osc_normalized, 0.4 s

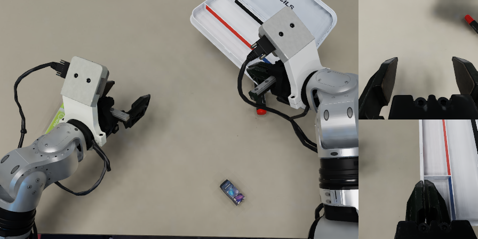R 422 -155 129, 56 57 -61, 71 -71 -1, 1. L 385 47 100, 81 -40 -42, -38 -91 15, 67. Camera 97 -57 670, 39 3 -92, 7 -100 0

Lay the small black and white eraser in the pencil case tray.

[0.000, 0.000, 0.000, 0.000, 0.000, 0.000, 1.00, -0.418, -0.657, -0.081, 0.191, 0.176, -0.454, -0.60]
